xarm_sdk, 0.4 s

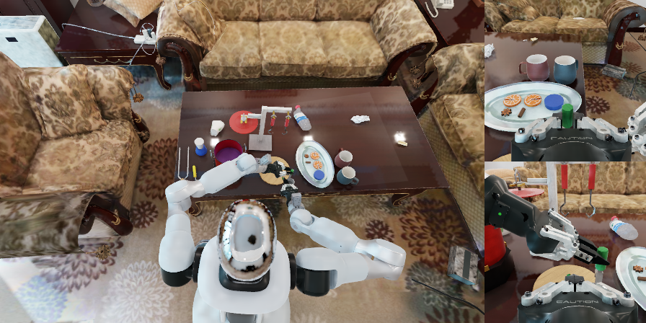R 504 -194 163, 89 16 -42, 18 -98 0, 0. L 540 -235 177, 16 -85 -50, -98 -18 -1, 16. Camera -91 8 1405, 48 2 -87, 6 -100 1
right.set_servo_cartesian([504.2, -194.4, 162.6, 179.6, -65.1, 10.5])
right.set_gripper_position(0)
left.set_servo_cartesian([540.3, -235.0, 177.4, -179.2, -59.9, -80.4])
left.set_gripper_position(134)

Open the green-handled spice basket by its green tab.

right.set_servo_cartesian([495.5, -196.8, 166.1, 179.6, -64.9, 10.6])
left.set_servo_cartesian([540.2, -234.9, 177.1, -179.2, -59.9, -80.5])
left.set_gripper_position(0)
